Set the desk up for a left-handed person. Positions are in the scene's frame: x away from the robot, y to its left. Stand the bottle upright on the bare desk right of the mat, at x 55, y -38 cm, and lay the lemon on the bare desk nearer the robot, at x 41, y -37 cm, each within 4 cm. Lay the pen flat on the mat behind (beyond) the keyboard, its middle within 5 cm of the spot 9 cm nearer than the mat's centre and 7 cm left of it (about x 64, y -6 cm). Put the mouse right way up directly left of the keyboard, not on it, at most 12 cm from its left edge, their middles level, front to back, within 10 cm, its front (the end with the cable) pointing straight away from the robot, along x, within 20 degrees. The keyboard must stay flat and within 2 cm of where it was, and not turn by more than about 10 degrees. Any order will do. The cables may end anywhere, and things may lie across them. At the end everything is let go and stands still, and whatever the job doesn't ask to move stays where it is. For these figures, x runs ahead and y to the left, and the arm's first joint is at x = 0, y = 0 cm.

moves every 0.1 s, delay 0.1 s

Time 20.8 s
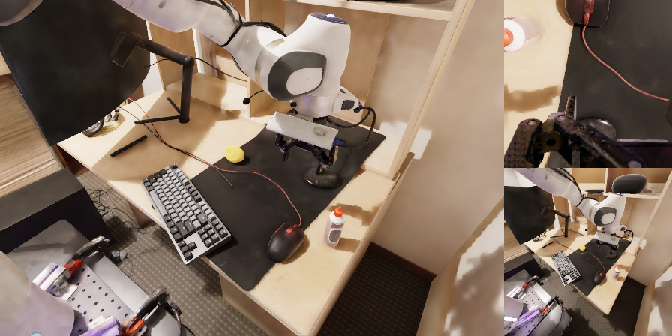C541 R533617381498600503414496551088e439502325

R472498519496486497500
R470499523496485497500
R476498516497488497500
R475498518497488497500
R474498519497487497500
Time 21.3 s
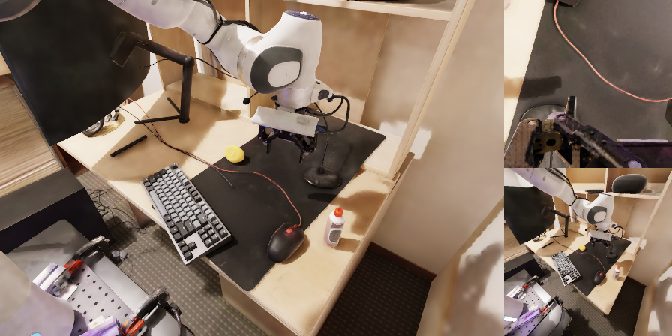C541 R523618393498600503407497537088e436502327

R471499523496485497500
R477498516496488497500
R476499518496487497500
R476500520497486497500
R473501524497485497500
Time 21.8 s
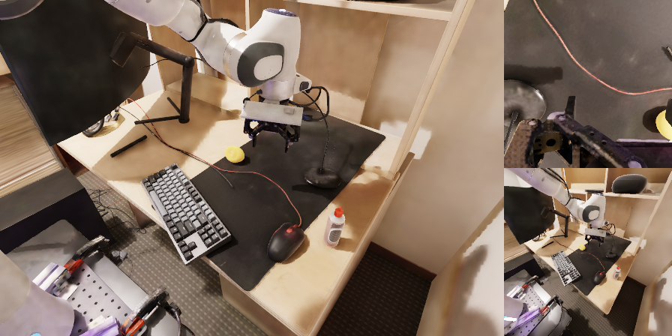C541 R514618404497600503403496523088e434502330

R480501518497488496500
R480503520496488496500
R479504522497486496500
R476505527497485496500
R483505521497488497500
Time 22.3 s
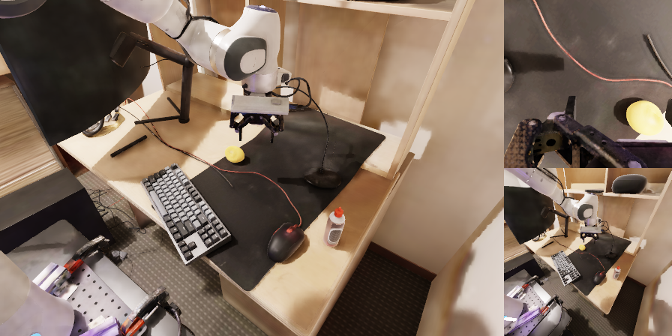C541 R504619414497600503400497507088e432502332

R483505523497488496500
R484505526497487496500
R481505532497485496500
R487504526497488496500
R487510527497487496500
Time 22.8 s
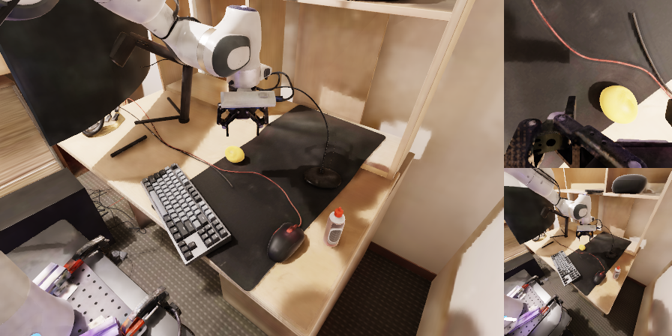C541 R494620424497600503400497491088e431503336

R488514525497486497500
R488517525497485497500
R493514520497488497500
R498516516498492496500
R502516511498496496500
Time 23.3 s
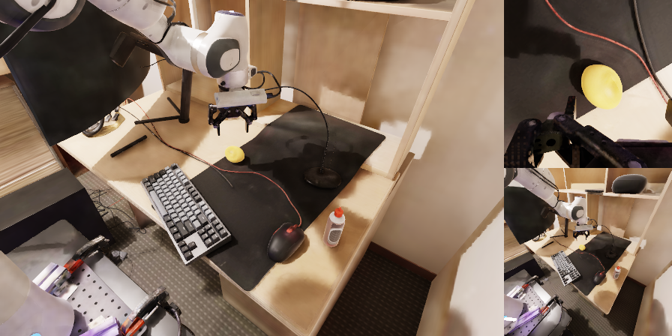C541 R486625433496600502403497476088e431507341

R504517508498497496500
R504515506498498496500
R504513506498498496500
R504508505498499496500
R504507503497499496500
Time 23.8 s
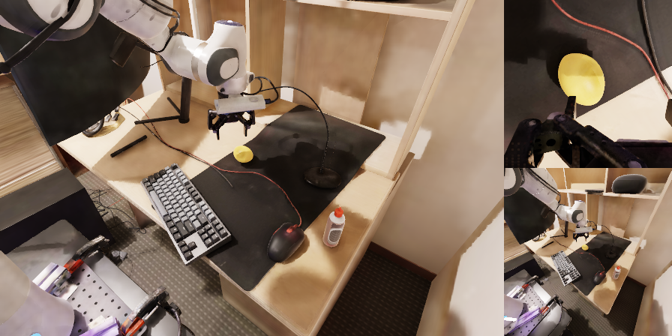C541 R485631435496600502403497474088e432510343

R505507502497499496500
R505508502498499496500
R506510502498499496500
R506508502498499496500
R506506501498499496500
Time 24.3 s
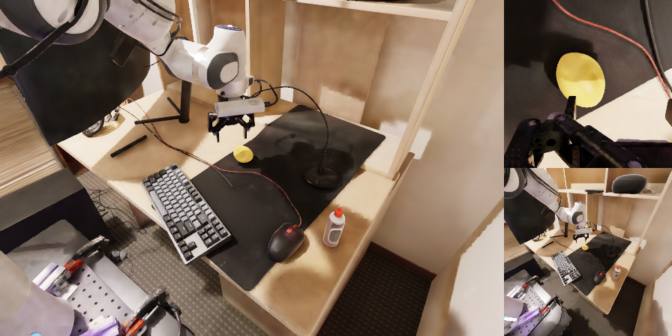C541 R485633436496600502403497474088e433511344

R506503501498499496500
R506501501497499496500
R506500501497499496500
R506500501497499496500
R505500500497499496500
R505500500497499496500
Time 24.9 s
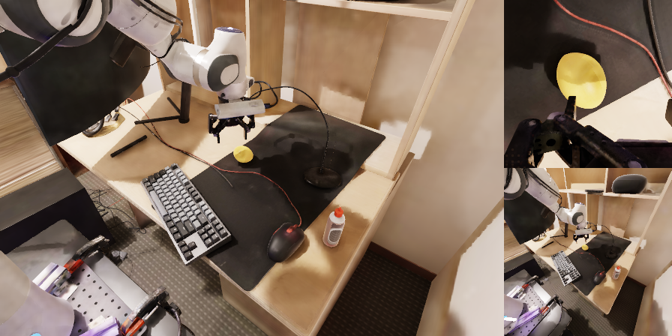C541 R485634436497600502404497474088e433512345

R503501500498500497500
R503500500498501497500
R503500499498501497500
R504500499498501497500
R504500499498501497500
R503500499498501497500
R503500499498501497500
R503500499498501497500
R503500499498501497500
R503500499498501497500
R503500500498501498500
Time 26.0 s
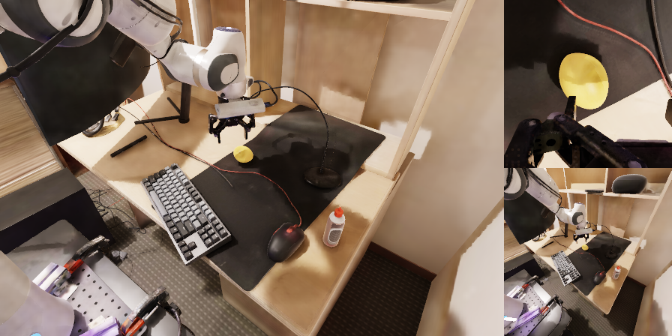C541 R485634436498600501404499472088e433512345

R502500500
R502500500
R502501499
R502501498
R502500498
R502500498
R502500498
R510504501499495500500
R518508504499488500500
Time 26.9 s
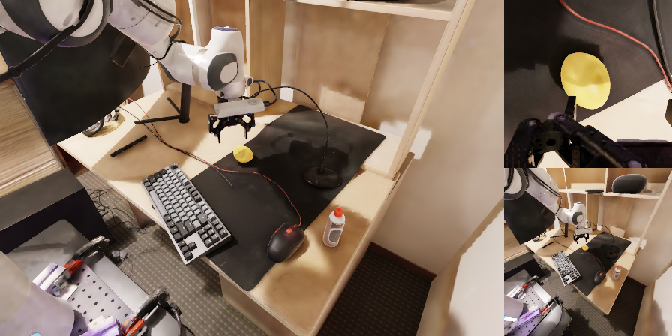C541 R486634437500600501404500473088e433512345

R523515506499483500500
R525520508500479501500
R521528506500484501500
R514530504500490502500
R508527504500495502500
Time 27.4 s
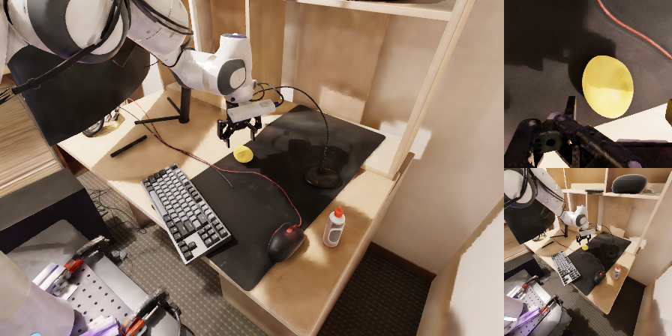C541 R493640438501600500410501457088e437518348

R504523504501496501500
R503518504502497501500
R502514503502497501500
R502511503502497501500
R502509502502497501500
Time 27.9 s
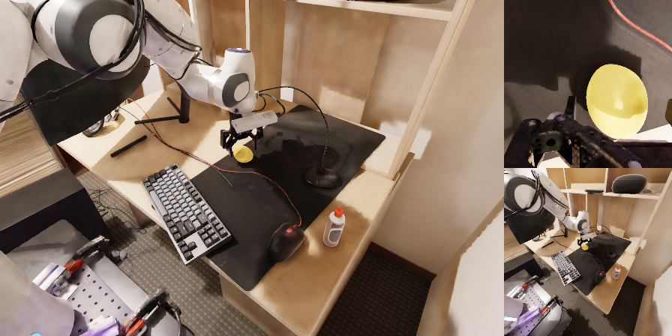C541 R493649438500600499410500456088e439524351

R503509502502497500500
R503509502501497500500
R503510502
R502507502
R502505502
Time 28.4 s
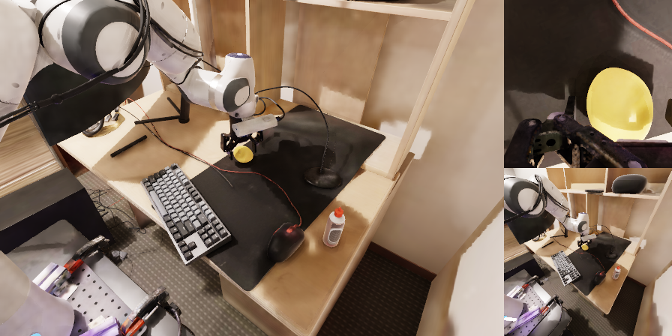C541 R493652438500600498411500455088e440526352

R502502502
R502500502
R502500502
R502500502
hold
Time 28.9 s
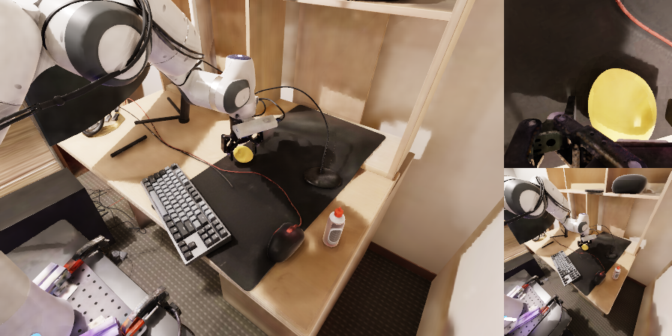C541 R494653439500600499411500455088e440526352

hold
R501500501501498501460
R501501501501498501460
R501501501501499501460
R501501500501499501460
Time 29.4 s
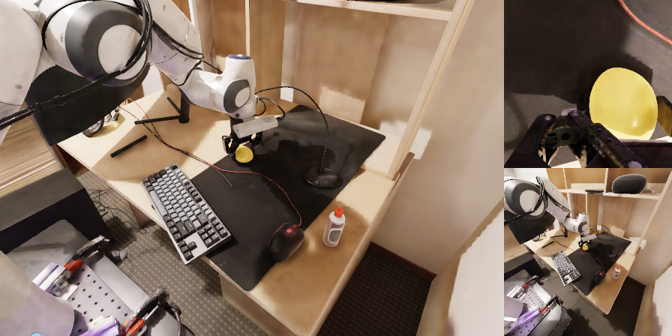C541 R494653439501600499411500454063e440526352

R500501500501499501460
R500502500501499501460
R500502500501499501460
hold
hold
hold
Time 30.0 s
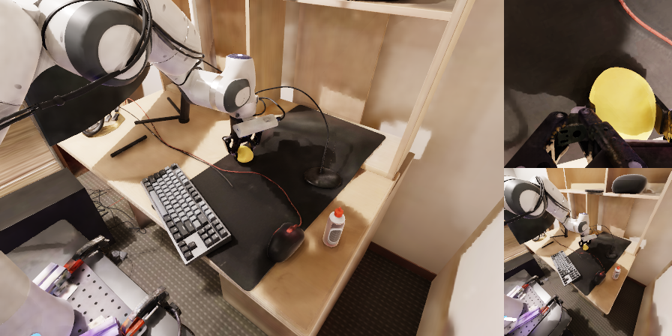C541 R494653439501600499411500454056e441526352

hold
R500494500
R500486500
R500471500
R499456500
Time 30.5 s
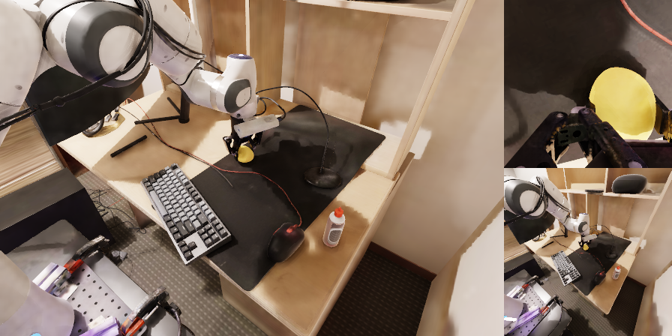C541 R495652439500600500412500453056e441526351

R497447499
R494442496
R492455495
R490470494
R490483493
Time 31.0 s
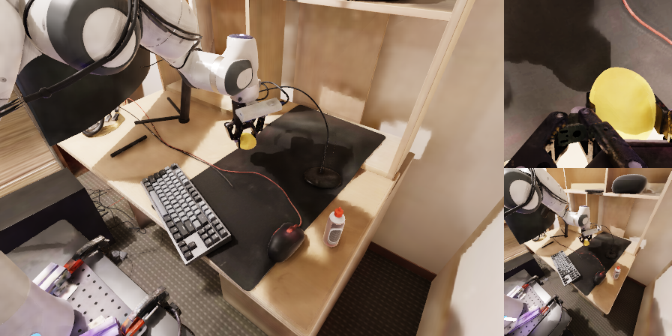C541 R497639441502600501412502453056e439521349

R489491493
R490493492
R490492493
R490492493
R490492493
R490492493
R490492493
R490492493
R490491494
R491491494
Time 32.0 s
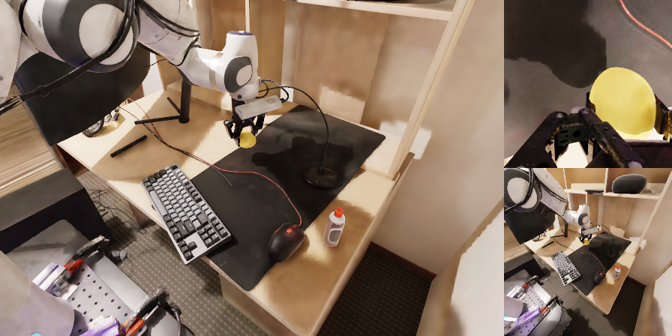C541 R496638440502600500412501453056e439520348

R492491496
R493493496
R493494496
R493494497
R493494497
R494493497
R494493497
R494493497
R494494497
R494494497
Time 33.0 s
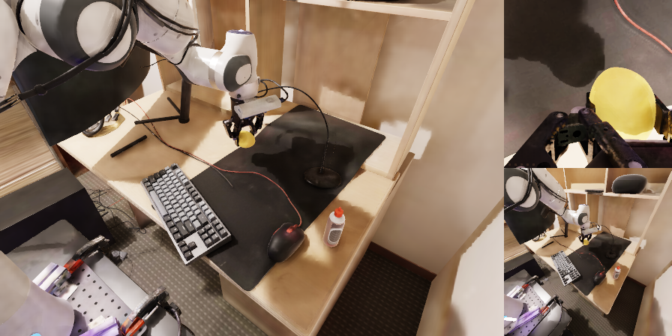C541 R495637440501600500412501453056e439519348

R495494497
R495495497
R496496498
R497497498
R497497498
